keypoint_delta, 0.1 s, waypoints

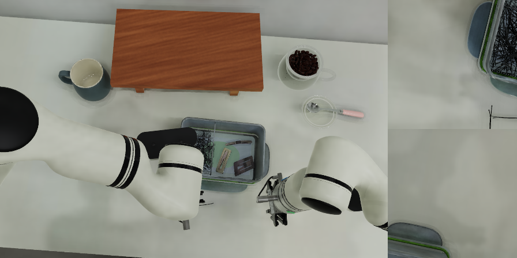R 177 754 68, 0 100 0, 11 0 -99, 18. L -9 763 73, 0 100 -1, 99 0 14, 1. Camera 851, 2 95 30, 100 -2 0

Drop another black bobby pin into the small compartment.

R500500500500500496499501505 L497500501496499501505499502
